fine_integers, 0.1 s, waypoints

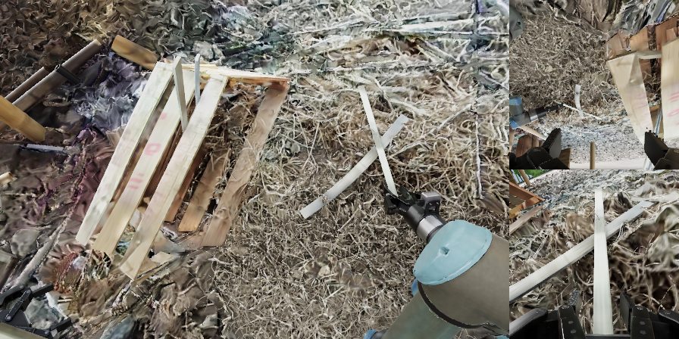R 537 -126 53, 74 42 -52, 27 -90 -33, 46. L 127 573 470, 58 -52 -62, 66 75 0, 88. Camera 156 -5 1124, 37 27 -89, 11 -96 -25
53736,-12569,5315,-24165,-1361,-12190,4632,12691,57284,47012,8048,21228,-3934,8759

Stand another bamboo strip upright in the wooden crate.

53930,-12431,4508,-24173,-1328,-12183,498,12688,57275,47036,8045,21286,-4068,8760
